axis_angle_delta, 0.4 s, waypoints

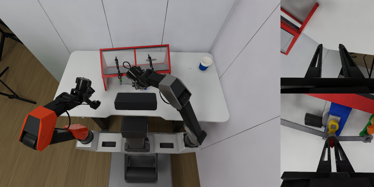R 314 -21 87, 48 4 -87, 33 -93 14, 7. L 235 302 127, 62 1 -78, -57 69 -44, 33. Camera -194 -37 892, 48 3 -87, 4 -100 -2

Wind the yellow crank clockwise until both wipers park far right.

right position: 0.2 1.5 0.3; rotation: 0.86 -0.47 0.19 1.1; gripper: 0.0
left rotation: 0.19 0.87 -0.46 0.1; gripper: 3.2
